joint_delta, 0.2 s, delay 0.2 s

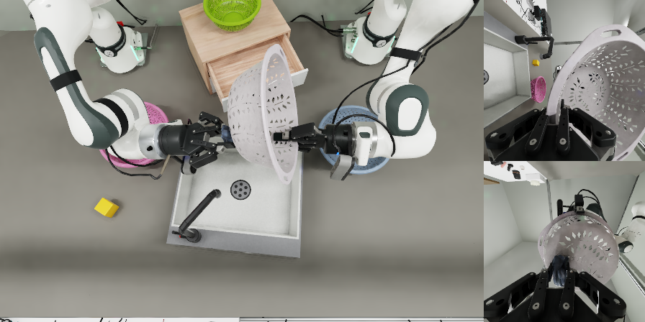R joints 22 23 3 -109 128 99 37, 581 -19 452, 14 92 37, -99 15 0, 33. L joints -19 19 2 -113 -95 102 42, 542 95 360, -8 -99 -8, 0 -8 100, 16. Camera 843 23 1026, -34 -3 -94, 1 100 -4

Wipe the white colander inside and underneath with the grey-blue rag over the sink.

R498443515385518431455468 L501501499497500502501484
